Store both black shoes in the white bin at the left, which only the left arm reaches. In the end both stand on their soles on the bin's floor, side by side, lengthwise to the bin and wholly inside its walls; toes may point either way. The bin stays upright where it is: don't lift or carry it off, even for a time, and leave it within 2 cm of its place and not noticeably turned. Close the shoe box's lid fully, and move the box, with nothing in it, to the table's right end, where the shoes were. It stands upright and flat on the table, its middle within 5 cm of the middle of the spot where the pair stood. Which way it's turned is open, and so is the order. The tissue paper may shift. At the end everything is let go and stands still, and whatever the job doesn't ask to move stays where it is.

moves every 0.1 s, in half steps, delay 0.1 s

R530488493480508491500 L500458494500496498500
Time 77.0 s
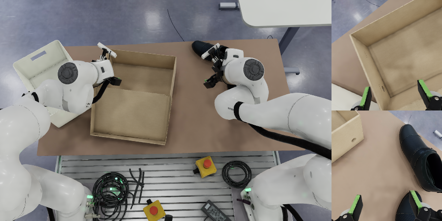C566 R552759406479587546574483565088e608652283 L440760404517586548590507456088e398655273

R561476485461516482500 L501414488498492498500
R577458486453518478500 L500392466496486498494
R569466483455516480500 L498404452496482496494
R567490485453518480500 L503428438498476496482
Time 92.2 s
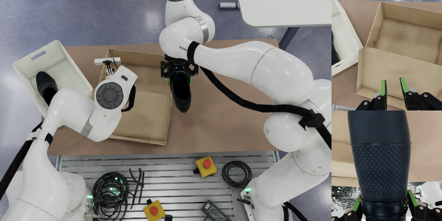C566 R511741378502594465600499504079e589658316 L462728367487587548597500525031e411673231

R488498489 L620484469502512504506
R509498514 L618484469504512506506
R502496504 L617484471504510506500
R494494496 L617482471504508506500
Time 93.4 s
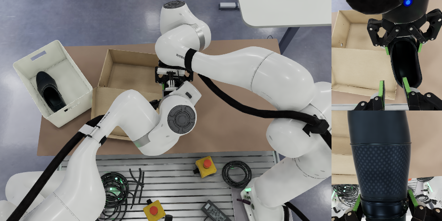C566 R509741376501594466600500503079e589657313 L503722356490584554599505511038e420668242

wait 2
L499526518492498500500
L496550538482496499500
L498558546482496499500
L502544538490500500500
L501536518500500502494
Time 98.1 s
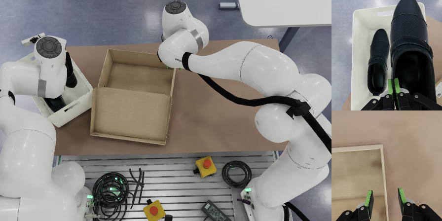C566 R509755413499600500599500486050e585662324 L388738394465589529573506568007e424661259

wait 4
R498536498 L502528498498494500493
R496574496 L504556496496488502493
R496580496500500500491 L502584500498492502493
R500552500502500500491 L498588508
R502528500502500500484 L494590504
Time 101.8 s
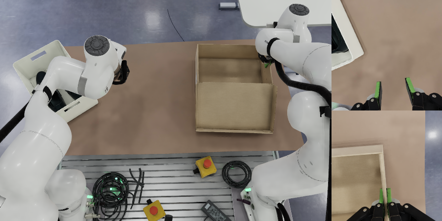C566 R617772425502600499600498496007e607656316 L456743385499598519593494535050e414658261

L621528488495522470500
R500496496 L619534487496522466500
R500498496 L617536487494522466500
R500498496 L615542489496522466500
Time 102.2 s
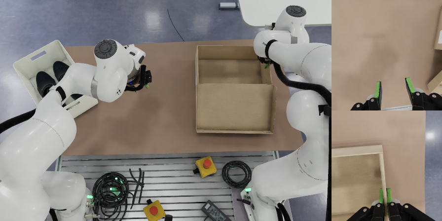C566 R617773425503600500600497496007e607656317 L482748382526596514594472520050e411656271

L617542487496522466500
L617546487498522460509
L615548489500522456509
L609554491502520454520
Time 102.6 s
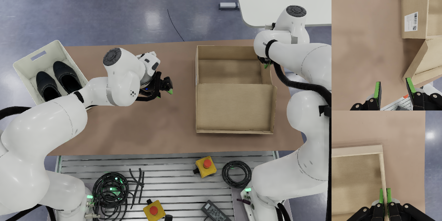C566 R617773425503600500600497496007e607656317 L507757379554584507584446505059e412656285

L566534493501510472513
L560532497501510472511
L542518494501510478500
L568542493499512468513
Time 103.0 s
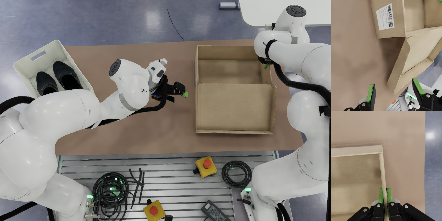C566 R617773425503600499600497496007e607656317 L521763377572570503570429497072e415658298

L546532498501508480513
L574538495502512466510
L546524492501510478500
L524518499500502490500
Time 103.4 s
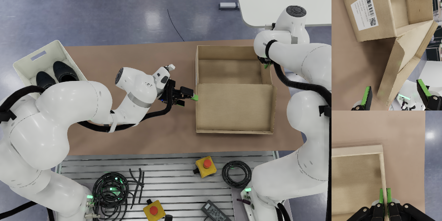C566 R617773425503600499600497496007e607656317 L532769376582557498557418491085e419661307

L496502502
L500496494
L498510494
L498508498
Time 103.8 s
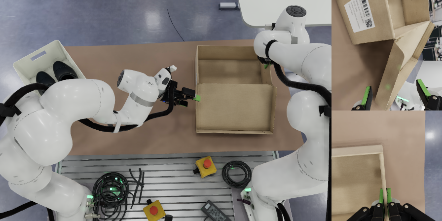C566 R617773425503600499600497496007e607656317 L533770376583556498555417491084e420662309

hold
hold
hold
hold
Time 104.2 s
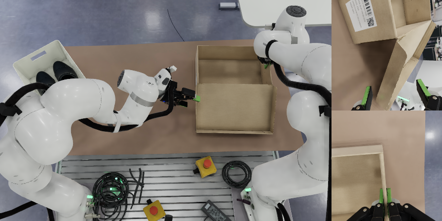C566 R617773425503600499600497496007e607656317 L533770376583556498555417491084e422663312

L532522495
L564542491498500500500
L578552496
L566542503
L528498497488490497500
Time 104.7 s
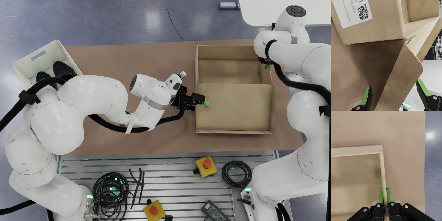C566 R617773425503600499600497496007e607656317 L546779375583556497555417492084e426667317

L507470484472480499500
L491450480468478499492
L493450482468480499492
L494452490468480499490
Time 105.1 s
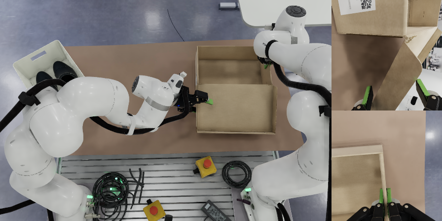C566 R617773425503600499600497496007e607656317 L547772372584554497554417516079e426666315

L494450494470480501500
L494446498468480501500
L496444502468480499500
R500500502500500500529 L495446512468482499500
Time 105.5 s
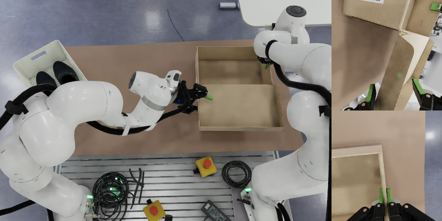C566 R617773425503600499600497496007e607656317 L546760372585553498548426547072e423662309

R500500502500500500529 L495446516468480499500
R500460502500500500534 L497444522468480499500
R502422500500500500524 L497446526468480501500
R524404497498500500520 L496450534468482501500
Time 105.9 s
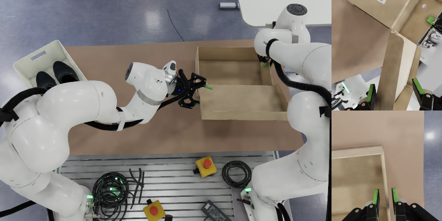C566 R617765426502600500600498496037e608655315 L545749376586552498538440571072e420660305

R546422496498500498511 L494452540468482499500
R574454503498500498510 L496456544468482499500
R582464506498498500505 L498460546468482501500
R586464504498498500508 L500466554468480501500
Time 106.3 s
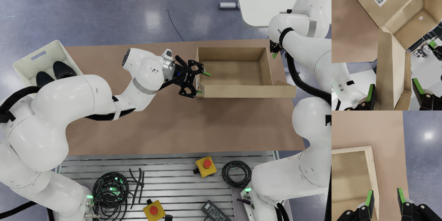C566 R630751426503600500600497496052e609654311 L544740386586551498526460588072e419661307

R584464506 L497472560466480498500
R580462504500500500509 L496480554466482498500
R584462504 L494484546468482499500
R548480502 L496490542468482499500
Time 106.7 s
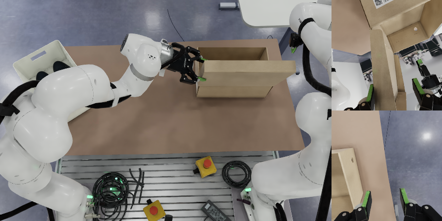C566 R646744426503600500600497496059e611655312 L542736396587550498513481597072e419662311

R512498503 L500494542468482499500
R490508504 L504502546468482499508
L506506544468482499508
R506500498 L510512545466482498510
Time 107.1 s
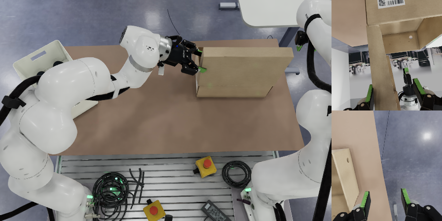C566 R649743427502600500600498496061e612655313 L542736406588548498497509599081e421666318

R504500500 L512514553466482498500
L511522561468484497500
L509528564468484497500
L507536562466482498500
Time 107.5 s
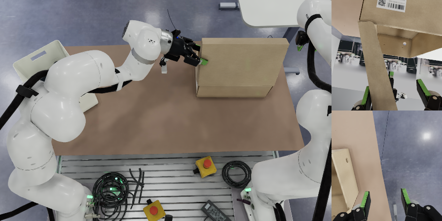C566 R649743427503600500600497496061e612655313 L544741418589546498484535592085e423673327

L507540558466482498500
L508548552468484499500
L506552550468484499500
L497528530482492499500
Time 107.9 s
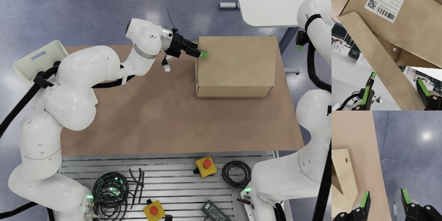C566 R650743427503600500600497496061e612655313 L544752430589545498472558577085e426680336

L490502508
L468484497
L450490498
L430478499
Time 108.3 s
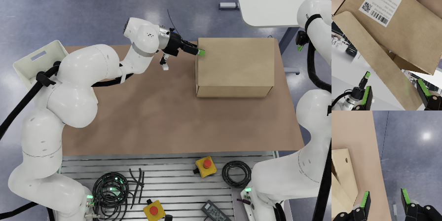C566 R650743427503600500600497496061e612655313 L538752431589545498472559576085e424681336

L422462498
L422442496
L428436497
L464462496
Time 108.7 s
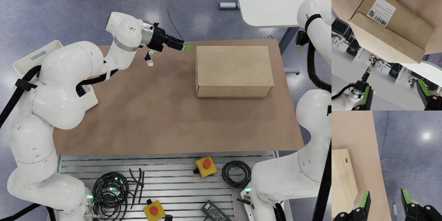C566 R650743427503600500600497496061e612655313 L522741432589545498472558576085e418674332

L492490496
L510508498
L504500502
L498494502
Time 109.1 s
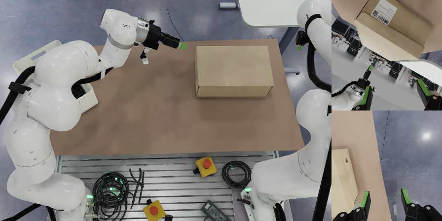C566 R650743427503600500600497496061e612655313 L521740432589545498472558576085e416672330

hold
hold
hold
hold
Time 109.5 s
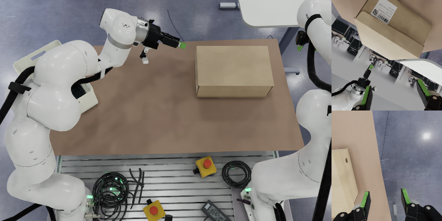C566 R650743427503600500600497496061e612655313 L521740432589545498472559576085e416672330

hold
hold
hold
hold
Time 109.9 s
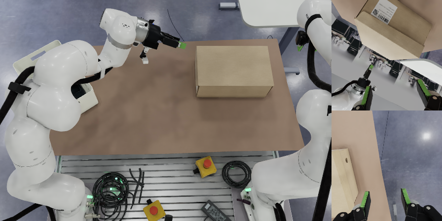C566 R650743427503600500600497496061e612655313 L521740432589545498472559576085e416672330

hold
hold
hold
hold
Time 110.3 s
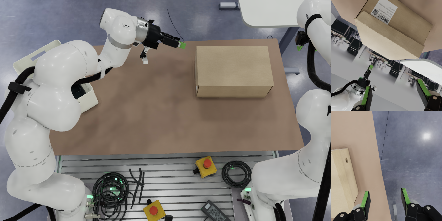C566 R650743427503600500600497496061e612655313 L521740432589545498472559576085e416672330

hold
hold
hold
hold
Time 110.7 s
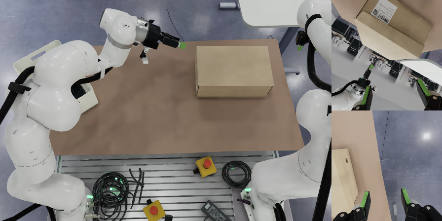C566 R650743427503600500600497496061e612655313 L521740432589545498472559576085e416672330

done
